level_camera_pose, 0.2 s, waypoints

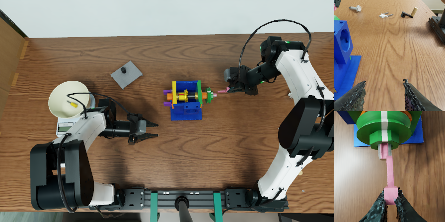R 216 673 329, -59 81 -3, -2 3 100, 9. L -73 666 167, 96 29 1, 2 -1 -100, 30. Camera 799, -4 94 34, 100 4 0
R554668332441581497498503600009 L482666292596529501502499400030

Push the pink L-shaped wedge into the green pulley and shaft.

R554671331441581496498503600000
